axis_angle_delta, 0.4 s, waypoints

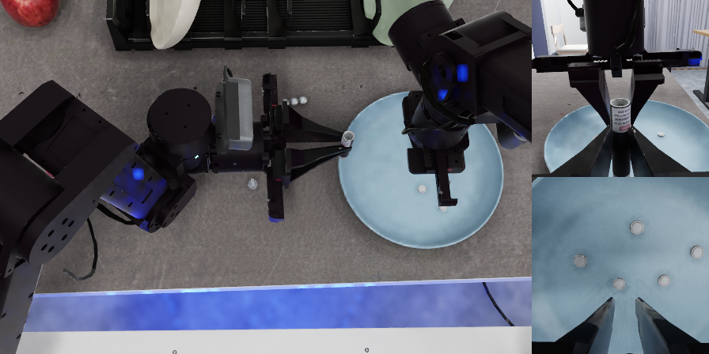R 281 -180 43, -3 -1 -100, -100 -2 3, 17. L 277 -79 90, 3 -100 0, -100 -3 0, 12. Camera 2 23 845, 30 -2 -95, -1 -100 2

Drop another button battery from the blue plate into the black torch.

right position: 0.5 -0.3 -1.3; rotation: 0.41 -0.82 0.41 1.3; gripper: 1.8
left position: 0.0 0.0 0.0; rotation: 0.01 1.00 -0.10 0.1; gripper: 0.0
